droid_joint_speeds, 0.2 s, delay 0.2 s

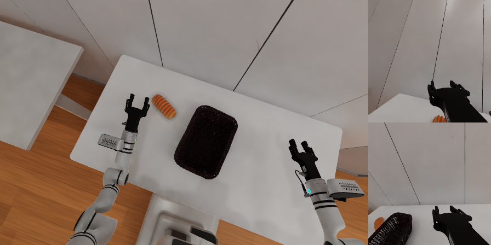R joints 9 77 -117 -88 54 4 19, 509 -273 209, 87 32 -38, 23 -94 -25, 48. L joints -11 -119 -90 -28 167 64 -20, 481 362 182, 98 8 19, 4 -98 21, 62. Camera 286 100 889, 22 8 -97, 34 -94 0

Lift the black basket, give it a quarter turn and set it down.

[0.90, -0.15, -0.10, 0.08, 0.55, 1.29, 0.55, 0.22, 0.00, 0.00, 0.00, 0.00, 0.00, 0.00, 0.00, 0.00]
